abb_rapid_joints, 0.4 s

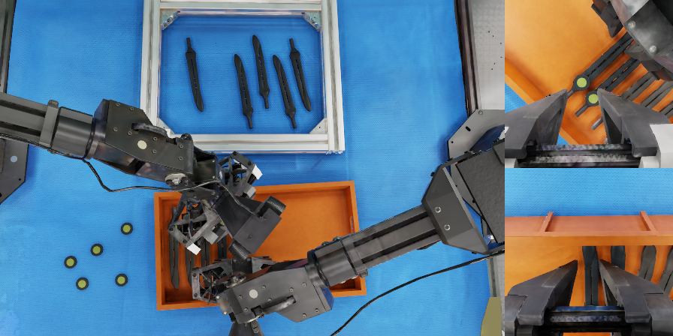R joints 24 40 -17 -6 70 -67, -187 -1 17, 11 -1 -99, -7 100 -2, 21. L joints -8 15 17 -20 39 44, -105 16 76, -26 -32 -91, -78 62 0, 29. Camera -162 16 787, 19 -4 -98, 1 -100 4
T_ROB_R: MoveAbsJ [24.0,40.2,-16.7,-5.6,69.7,-67.5], vmax, fine, tool0;
T_ROB_R: g_MoveTo 21.5;
T_ROB_L: MoveAbsJ [-8.0,14.8,17.1,-19.5,38.9,43.7], vmax, fine, tool0;
T_ROB_L: g_MoveTo 28.8;

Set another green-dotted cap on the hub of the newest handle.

T_ROB_R: MoveAbsJ [23.6,40.1,-19.0,-5.4,71.5,-68.2], vmax, fine, tool0;
T_ROB_R: g_MoveTo 21.2;
T_ROB_L: MoveAbsJ [-6.5,9.9,16.9,-7.8,42.6,20.4], vmax, fine, tool0;
T_ROB_L: g_MoveTo 28.0;
